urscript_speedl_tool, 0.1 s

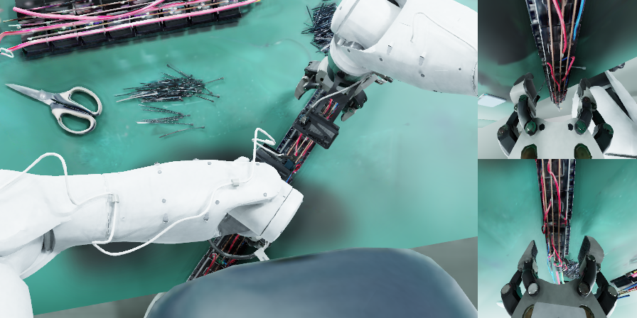R 150 985 255, -15 97 -21, -83 -1 56, 84. L 3 987 35, -8 99 -12, 83 0 -56, 80. Camera 1028, 0 99 16, 100 0 0

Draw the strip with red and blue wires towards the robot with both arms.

speedl(in_tool([-0.013, 0.001, 0.028, 0.00, 0.00, 0.00]), a=5) # right
rq_move(79) # right
speedl(in_tool([0.009, 0.000, 0.038, 0.00, 0.00, 0.00]), a=5) # left
rq_move(86) # left
